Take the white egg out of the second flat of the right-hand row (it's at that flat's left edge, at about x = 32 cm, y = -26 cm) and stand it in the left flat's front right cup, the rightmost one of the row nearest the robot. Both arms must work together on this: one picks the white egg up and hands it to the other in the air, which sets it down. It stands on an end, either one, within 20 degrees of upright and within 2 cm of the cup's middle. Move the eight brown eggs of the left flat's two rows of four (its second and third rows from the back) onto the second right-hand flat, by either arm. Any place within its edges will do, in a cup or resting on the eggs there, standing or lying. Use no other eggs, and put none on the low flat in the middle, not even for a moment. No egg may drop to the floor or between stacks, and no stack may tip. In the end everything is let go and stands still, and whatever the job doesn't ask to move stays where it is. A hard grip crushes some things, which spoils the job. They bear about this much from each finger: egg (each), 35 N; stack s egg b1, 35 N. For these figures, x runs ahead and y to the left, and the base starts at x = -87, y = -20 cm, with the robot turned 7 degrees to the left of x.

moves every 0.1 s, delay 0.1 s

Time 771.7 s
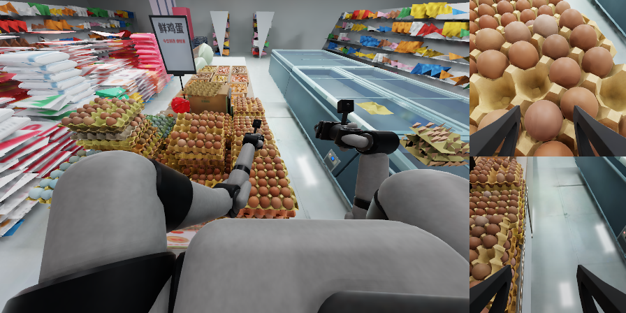C546 R597584371507541591600500492059e587604260 L533627407525555579595500470049e496591289

L488474490
L483475489
L476479489500499500500
L474482489
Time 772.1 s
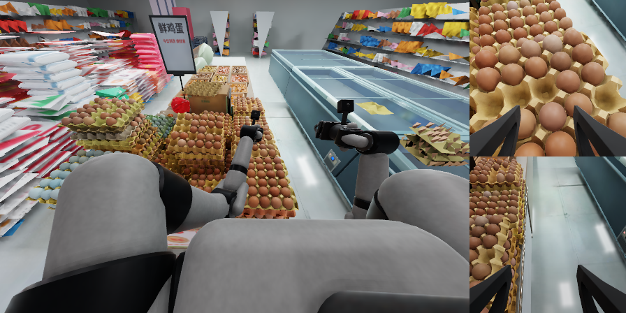C546 R597584371507541591600500492059e587604260 L528614404524555580596500471049e493594286

L472486488500499500500
L472485488
L473484488
L472483489500500500500
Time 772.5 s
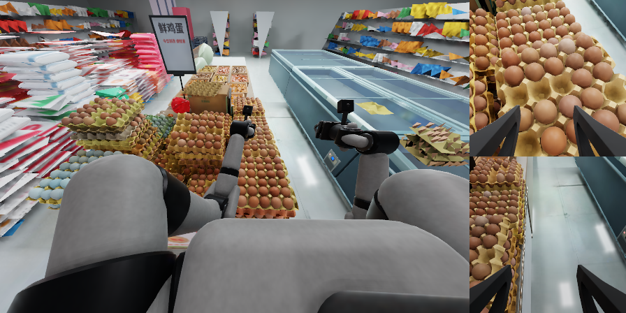C546 R597584371507541591600500492059e587604260 L517606400523554581596500472049e487598284

L469484490501499500500
L469485489
L468488488499499500500
L468489489
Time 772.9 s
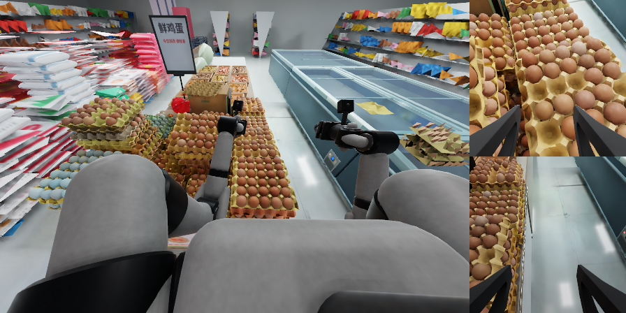C546 R597584371507541591600500492059e587604260 L506599396522553582596500473049e481600282

L467490489499498500500
L467491489
L467493489
L465496489498499500500
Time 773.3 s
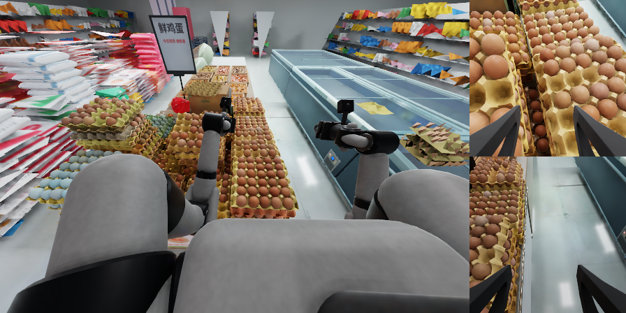C546 R597584371507541591600500492059e587604260 L493595391521554582597500475049e474601280

L465498488498498501500
L466499489498498501500
L466501489498498500500
L465505488497498500500
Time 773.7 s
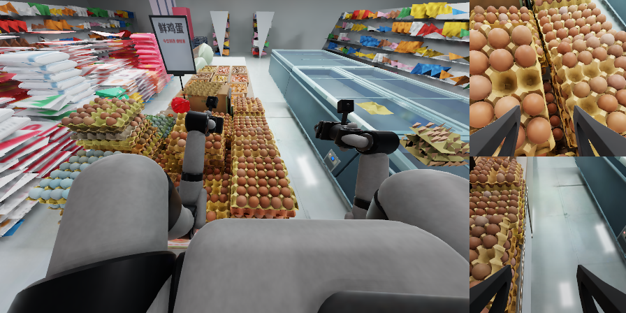C546 R597584371507541591600500492059e587604260 L479593387519556581597500478049e466601278

L466506488497499501500
L466506489497498501500
L465506489497498501500
L466507488497499500500
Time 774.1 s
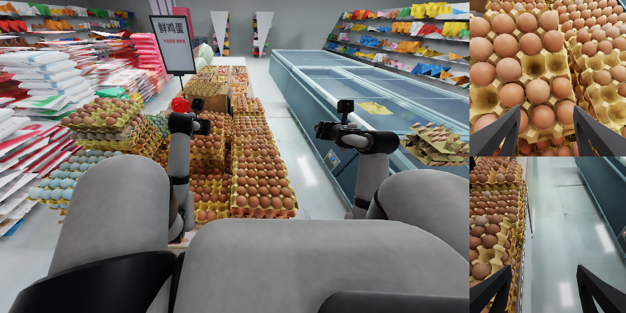C546 R597584371507541591600500492059e587604260 L464595383516559579598500480049e458601275

L465507488497498500500
L466507488497498501500
L468507488497499501500e476495488
L466508488497498501500e476495487
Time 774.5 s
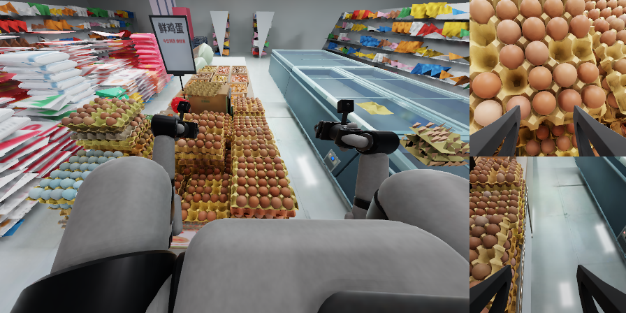C546 R597584371507541591600500492059e587604260 L451597379515561578598499482049e451601271

L463508489497497502500
L464510490497498501500
L467510490497499500500
L466510489496499501500
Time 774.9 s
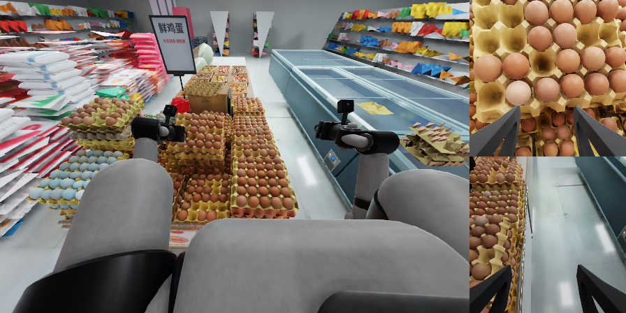C546 R597584371507541591600500492059e587604260 L437599375512565575599499486049e442598267

L467510489496499501500
L467510489497499501500
L467511488497498501500
L467513488496498500500
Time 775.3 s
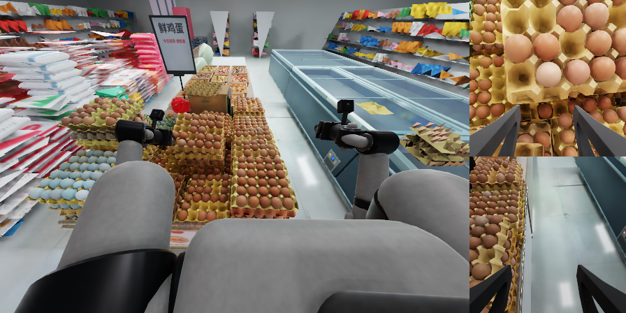C546 R597584371507541591600500492059e587604260 L423603371509568572599499488049e436596263

L468513489496499500500e483490489
L467512489496499501500e482489488
L465512488496499502500
L466512488496499501500
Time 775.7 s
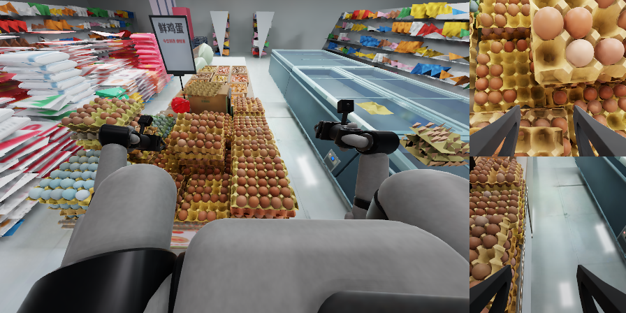C546 R597584371507541591600500492059e587604260 L410608366508572568599499490048e430592258

L468514488496499501500
L469514488496499501500
L468515488495499501500
L467515488495499501500
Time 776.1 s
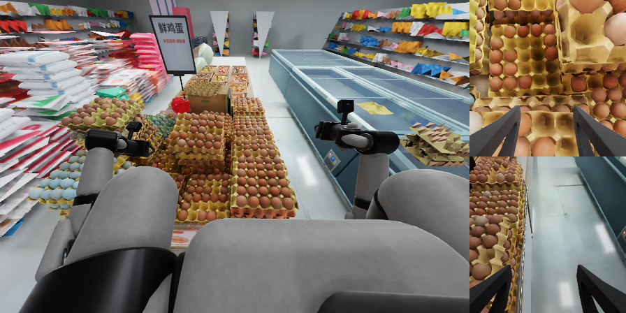C546 R597584371507541591600500492059e587604260 L397614361506577564600499492048e426589256

L468514488495499501500
L468515488495499501500
L467515488495499501500
L468515488495499501500
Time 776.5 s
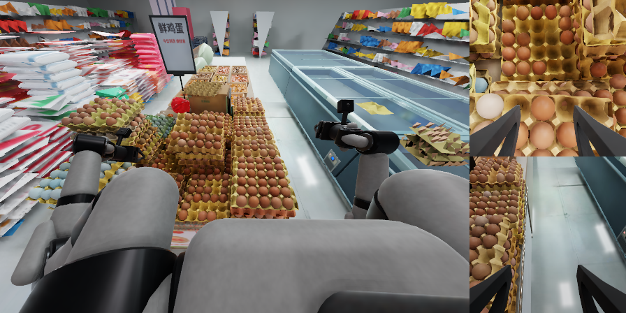C546 R597584371507541591600500492059e587604260 L385620357505581559600498494048e422584255

L469514489495499502500
L468512490496500502500
L469512490496500501500
L468512489495499502500
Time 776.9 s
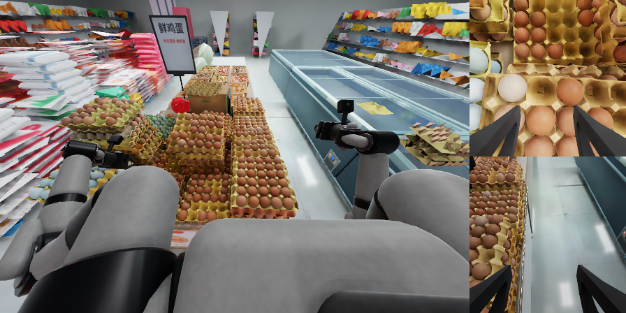C546 R597584371507541591600500492059e587604260 L373627352504585553600498495048e420580256

L481505495497500502500
L485506497499500501500
L486511497499501501500
L484516494497500501500
